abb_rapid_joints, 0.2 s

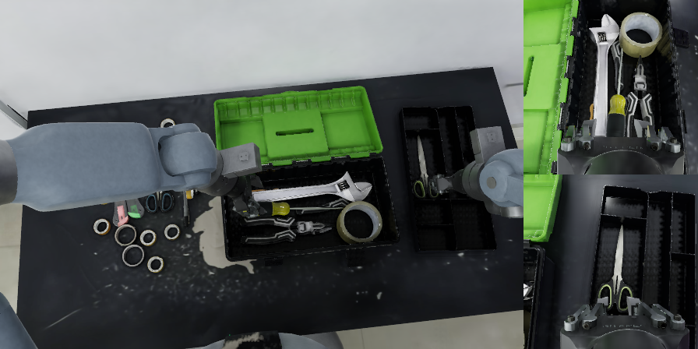R joints -91 -30 18 111 123 -21 13, 380 -436 72, 25 0 -97, 2 -100 0, 26. L joints 123 71 -72 -108 -91 23 15, 374 -42 116, -2 -39 -92, -100 -2 4, 55. Camera 145 -18 1014, 30 -3 -95, -11 -99 0
T_ROB_R: MoveAbsJ [-91.4,-29.7,18.1,110.9,123.1,-21.1,12.7], vmax, fine, tool0;
T_ROB_R: g_MoveTo 25.9;
T_ROB_L: MoveAbsJ [122.9,70.6,-71.7,-108.1,-90.8,23.3,15.1], vmax, fine, tool0;
T_ROB_L: g_MoveTo 54.7;

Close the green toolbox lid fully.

T_ROB_R: g_MoveTo 26.1;
T_ROB_L: MoveAbsJ [124.2,66.1,-70.1,-104.2,-92.3,21.7,20.3], vmax, fine, tool0;
T_ROB_L: g_MoveTo 55.1;
